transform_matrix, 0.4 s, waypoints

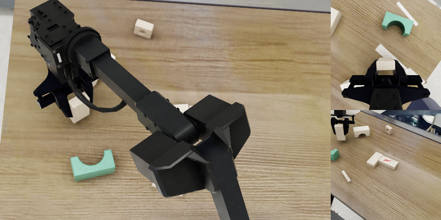R 306 220 43, -29 -19 -94, -52 85 -1, 27. Camera -8 212 738, 39 -16 -90, -6 -99 15
matrix: -0.801 -0.523 -0.290 0.306 -0.488 0.852 -0.188 0.220 0.346 -0.009 -0.938 0.043; gripper: 0.027

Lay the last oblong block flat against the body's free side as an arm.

matrix: -0.896 -0.401 -0.188 0.305 -0.359 0.906 -0.222 0.210 0.259 -0.132 -0.957 0.051; gripper: 0.016
